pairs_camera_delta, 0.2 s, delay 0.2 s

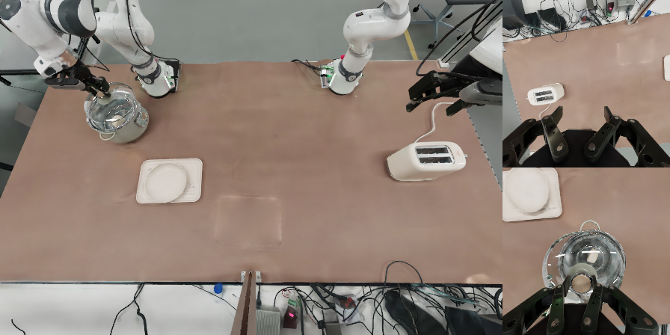R -651 -318 864, 1 33 95, -100 -1 1, 47. L 429 -138 484, 3 36 93, -99 -11 8, 84. Camera 935, -2 -34 -94

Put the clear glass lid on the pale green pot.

R: position x=-29 y=+10 z=+17 rotation rx=-0.6 ry=+0.7 rz=-1.5 grip=-40 | L: grip=+1
